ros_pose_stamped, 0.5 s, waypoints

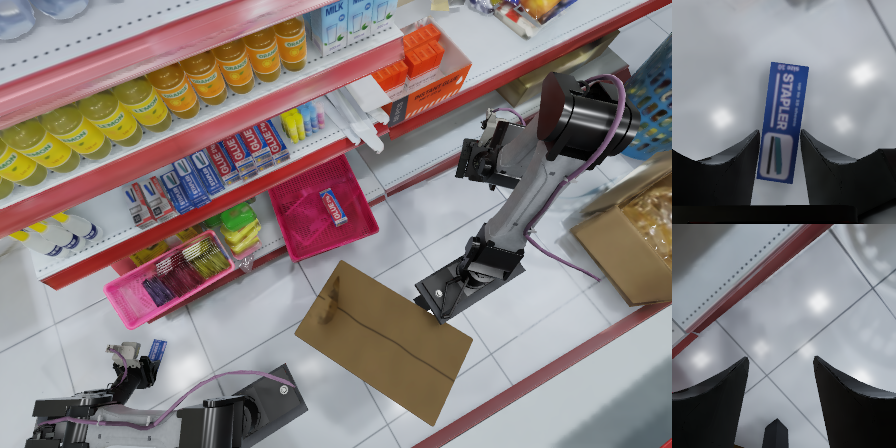R 227 -495 324, 48 -41 -78, -64 -77 0, 61. L 266 572 28, 59 -39 -71, -53 -85 3, 38. Camera 14 59 1154, 30 -17 -94, -50 -87 0
right_pose: {position: {x: 0.2271, y: -0.4952, z: 0.3242}, orientation: {x: 0.885, y: -0.323, z: 0.315, w: 0.115}}
right_gripper: {position: 0.0613}
left_pose: {position: {x: 0.2659, y: 0.5721, z: 0.0281}, orientation: {x: 0.890, y: -0.250, z: 0.363, w: 0.118}}
left_gripper: {position: 0.0381}

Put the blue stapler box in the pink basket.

right_pose: {position: {x: 0.2271, y: -0.4952, z: 0.3243}, orientation: {x: 0.886, y: -0.322, z: 0.314, w: 0.114}}
right_gripper: {position: 0.0621}
left_pose: {position: {x: 0.2656, y: 0.5714, z: 0.0279}, orientation: {x: 0.890, y: -0.250, z: 0.363, w: 0.118}}
left_gripper: {position: 0.0272}
